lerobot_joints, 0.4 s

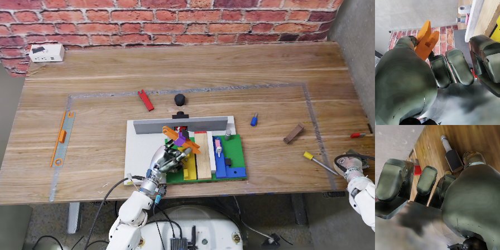R joints -104 -64 20 -101 -79 -2 11, 390 -628 12, 8 -49 -87, -99 -16 0, 36, tips 40 -138 241, 42 -185 241, 32 -140 150, 53 -143 142, 67 -149 120. L joints 78 18 20 -105 -28 -9 -9, 443 -4 173, 24 -87 44, 88 0 -48, 27, tips -6 149 237, -7 190 237, 4 149 142, 22 154 132, 41 162 118. Camera 0 22 1123, 48 -2 -88, -5 -100 0
{"right_j1.pos": -104.1, "right_j2.pos": -64.0, "right_j3.pos": 20.3, "right_j4.pos": -100.5, "right_j5.pos": -78.8, "right_j6.pos": -1.9, "right_j7.pos": 11.0, "right_grip.pos": 38, "right_thumb_x.pos": 40.3, "right_thumb_y.pos": -137.8, "right_thumb_z.pos": 240.8, "right_index_x.pos": 41.8, "right_index_y.pos": -184.6, "right_index_z.pos": 241.5, "right_middle_x.pos": 31.6, "right_middle_y.pos": -140.3, "right_middle_z.pos": 150.0, "right_ring_x.pos": 53.2, "right_ring_y.pos": -143.4, "right_ring_z.pos": 142.3, "right_little_x.pos": 67.0, "right_little_y.pos": -149.2, "right_little_z.pos": 119.7, "left_j1.pos": 77.7, "left_j2.pos": 18.0, "left_j3.pos": 20.0, "left_j4.pos": -104.7, "left_j5.pos": -28.2, "left_j6.pos": -9.4, "left_j7.pos": -8.6, "left_grip.pos": 28, "left_thumb_x.pos": -5.8, "left_thumb_y.pos": 148.8, "left_thumb_z.pos": 236.7, "left_index_x.pos": -7.3, "left_index_y.pos": 189.6, "left_index_z.pos": 237.0, "left_middle_x.pos": 4.1, "left_middle_y.pos": 149.1, "left_middle_z.pos": 142.0, "left_ring_x.pos": 22.1, "left_ring_y.pos": 153.6, "left_ring_z.pos": 132.4, "left_little_x.pos": 40.8, "left_little_y.pos": 162.1, "left_little_z.pos": 118.0}

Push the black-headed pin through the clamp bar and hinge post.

{"right_j1.pos": -104.2, "right_j2.pos": -64.1, "right_j3.pos": 20.3, "right_j4.pos": -100.5, "right_j5.pos": -78.8, "right_j6.pos": -1.9, "right_j7.pos": 11.0, "right_grip.pos": 27, "right_thumb_x.pos": 41.5, "right_thumb_y.pos": -142.0, "right_thumb_z.pos": 239.2, "right_index_x.pos": 42.7, "right_index_y.pos": -179.4, "right_index_z.pos": 239.8, "right_middle_x.pos": 31.6, "right_middle_y.pos": -140.3, "right_middle_z.pos": 150.0, "right_ring_x.pos": 53.2, "right_ring_y.pos": -143.4, "right_ring_z.pos": 142.3, "right_little_x.pos": 67.0, "right_little_y.pos": -149.2, "right_little_z.pos": 119.7, "left_j1.pos": 77.7, "left_j2.pos": 18.0, "left_j3.pos": 20.0, "left_j4.pos": -104.7, "left_j5.pos": -28.2, "left_j6.pos": -9.4, "left_j7.pos": -8.6, "left_grip.pos": 0, "left_thumb_x.pos": -6.0, "left_thumb_y.pos": 148.4, "left_thumb_z.pos": 236.8, "left_index_x.pos": -7.1, "left_index_y.pos": 189.0, "left_index_z.pos": 236.8, "left_middle_x.pos": 4.1, "left_middle_y.pos": 149.1, "left_middle_z.pos": 142.0, "left_ring_x.pos": 22.1, "left_ring_y.pos": 153.5, "left_ring_z.pos": 132.5, "left_little_x.pos": 40.8, "left_little_y.pos": 162.1, "left_little_z.pos": 118.0}
